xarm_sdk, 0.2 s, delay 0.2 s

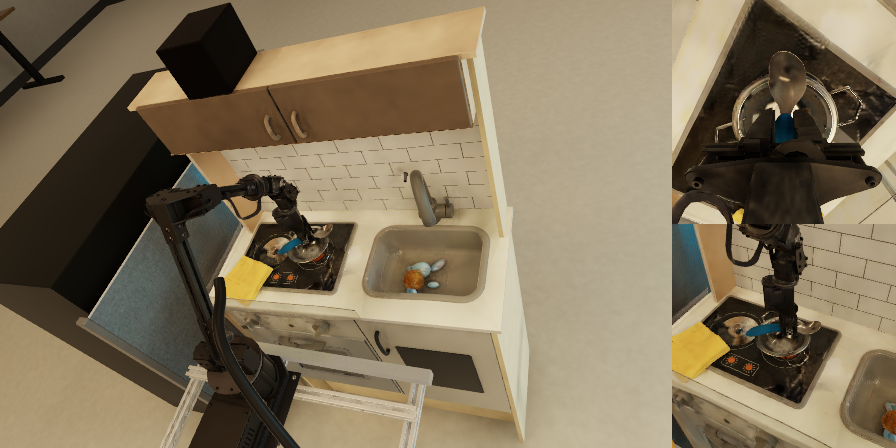R 335 31 125, 0 0 -100, -83 -56 0, 18. Camera -192 -502 840, 55 46 -70, 30 -89 -35
arm.set_servo_cartesian([335.3, 31.0, 125.5, 179.9, 0.2, -56.0])
arm.set_gripper_position(272)

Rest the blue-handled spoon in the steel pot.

arm.set_servo_cartesian([334.6, 22.8, 113.8, 180.7, 0.2, -56.8])
arm.set_gripper_position(0)
